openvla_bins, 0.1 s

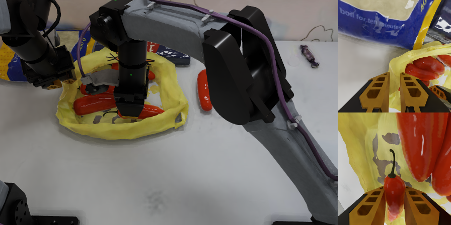R -87 -5 651, -10 75 65, 3 -66 76, 26. L -248 -74 655, 6 33 94, 94 -35 6, 14. Camera 570, -1 -54 -84

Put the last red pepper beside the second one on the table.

125 121 122 132 123 131 66 128 128 128 128 128 128 25
